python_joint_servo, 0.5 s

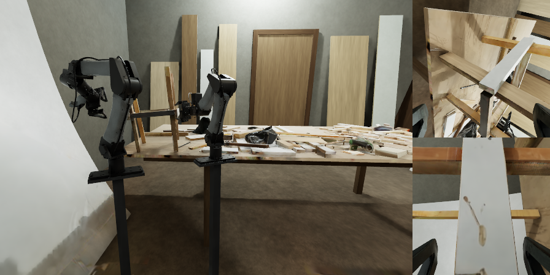R joints 3 71 27 39 -22 86, 376 -146 228, 90 43 -8, -5 -7 -100, 82. L joints 39 65 68 -73 51 -42, 246 262 265, 65 -47 -60, 64 -10 77, 98. Camera -889 233 333, 89 -41 -20, -42 -91 1
right.servo_j([0.057, 1.232, 0.475, 0.672, -0.391, 1.494])
right.gripper.move(0.082)
left.servo_j([0.681, 1.137, 1.189, -1.282, 0.883, -0.728])
left.gripper.move(0.098)

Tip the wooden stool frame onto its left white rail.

right.servo_j([0.059, 1.235, 0.470, 0.684, -0.387, 1.495])
right.gripper.move(0.001)
left.servo_j([0.681, 1.137, 1.189, -1.282, 0.882, -0.728])
